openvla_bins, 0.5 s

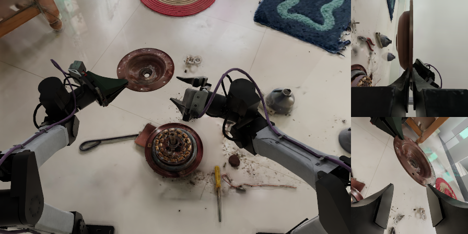R 4 -77 726, -92 -33 21, 27 -93 -26, 60. L -153 -100 756, 75 -57 33, -3 -53 -85, 4. Camera 850, -1 -47 -88

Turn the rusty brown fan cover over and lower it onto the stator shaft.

128 127 126 129 127 128 175 131 123 138 124 128 131 0
